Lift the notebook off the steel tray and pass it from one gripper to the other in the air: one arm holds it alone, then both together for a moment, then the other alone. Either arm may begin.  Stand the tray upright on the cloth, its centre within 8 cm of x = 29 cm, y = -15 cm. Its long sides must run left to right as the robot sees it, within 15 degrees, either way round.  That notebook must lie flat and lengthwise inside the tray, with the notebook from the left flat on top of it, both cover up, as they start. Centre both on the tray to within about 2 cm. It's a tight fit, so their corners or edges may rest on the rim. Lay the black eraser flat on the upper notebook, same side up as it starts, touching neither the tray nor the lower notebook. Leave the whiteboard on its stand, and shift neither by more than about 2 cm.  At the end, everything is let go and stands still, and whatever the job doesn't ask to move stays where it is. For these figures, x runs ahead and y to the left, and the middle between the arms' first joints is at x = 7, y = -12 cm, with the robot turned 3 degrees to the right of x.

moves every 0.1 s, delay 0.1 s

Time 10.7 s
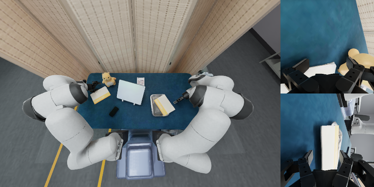C568 R592709303421545458461411479060e590590273 L376716360547576546552434555085e409586275

L522501463498502504500
L521502465498502504500
L517502471499502504500
L513502476499502504500
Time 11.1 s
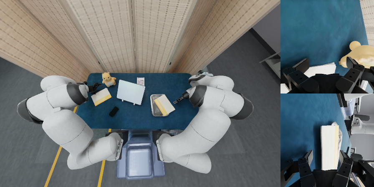C568 R592709303421545458461411479060e590590273 L379716355547576545552435555085e411583273

L510494480499502504500
L507486484499502504500
L506473486499503505500
L505462487498504505500
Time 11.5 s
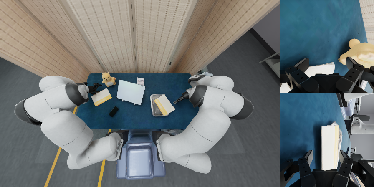C568 R592709303421545458461411479060e590590273 L380715354547575546552434554085e411581271

L507462484498509506500
L509466481498513506500
L513477475499520508500
L517487470499525509500
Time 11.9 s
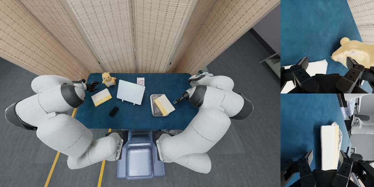C568 R592709303421545458461411479060e590590273 L381705355548576543558436550085e413577268

L519494468500532511500
L521497467500536511500
L521497468501538512500
L519495470502539512500
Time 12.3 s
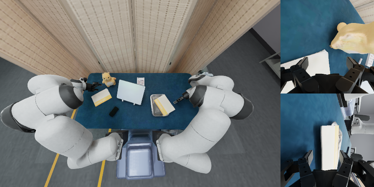C568 R592709303421545458461411479060e590590273 L385704349552580529574440531085e414575266

L518493472503539512500
L517493473503540512500
L516492473503540512500
L516493473503540512500
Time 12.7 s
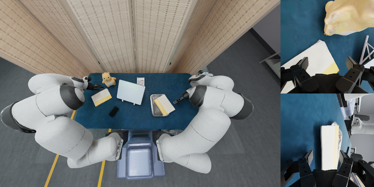C568 R592709303421545458461411479060e590590273 L390703344552585512585448499085e417573265

L516493473503540512500
L517493472503540512500
L517493471502540512500
L518492469503540511500
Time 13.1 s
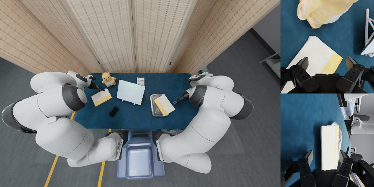C568 R592709303421545458461411479060e590590273 L394703340544590496584457466085e420572265

L518492469503540511500
L517493469504540511500
L516493471504538511500
L516494472504536510500
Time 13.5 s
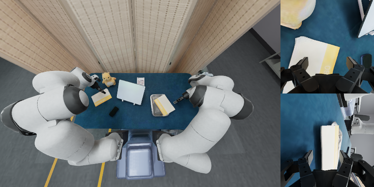C568 R592709303421545458461411479060e590590273 L399702334531593482569465437085e424569263

L514494474504533509500
L512494476504530508500
L510494478504526507500
L508495480503523506500
